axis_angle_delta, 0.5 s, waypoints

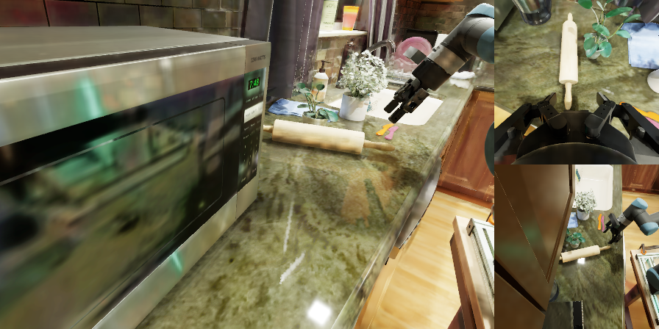R 359 -255 118, 49 9 -87, 19 -98 0, 85. Camera 376 645 350, 36 -81 -46, -90 -44 7

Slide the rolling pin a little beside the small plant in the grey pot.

done
